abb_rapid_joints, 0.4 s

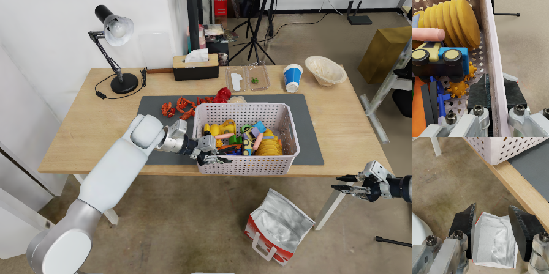R joints -43 -50 13 81 95 -22 -86, 375 -373 150, 45 60 -66, 80 -60 0, 33. L joints 87 67 -64 -77 -114 11 71, 465 -49 145, 1 -83 -56, -99 5 -9, 4. Camera -3 -14 863, 62 5 -78, 2 -100 -5
T_ROB_R: MoveAbsJ [-43.1,-49.9,13.4,81.1,95.1,-22.1,-85.8], vmax, fine, tool0;
T_ROB_R: g_MoveTo 32.9;
T_ROB_L: MoveAbsJ [86.6,67.4,-64.1,-77.0,-114.2,11.4,70.7], vmax, fine, tool0;
T_ROB_L: g_MoveTo 4.2;

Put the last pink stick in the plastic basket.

T_ROB_R: MoveAbsJ [-43.4,-50.7,12.7,81.1,96.0,-21.3,-85.9], vmax, fine, tool0;
T_ROB_R: g_MoveTo 34.0;
T_ROB_L: MoveAbsJ [93.8,69.3,-67.4,-68.2,-111.5,11.8,72.5], vmax, fine, tool0;
T_ROB_L: g_MoveTo 0.0;
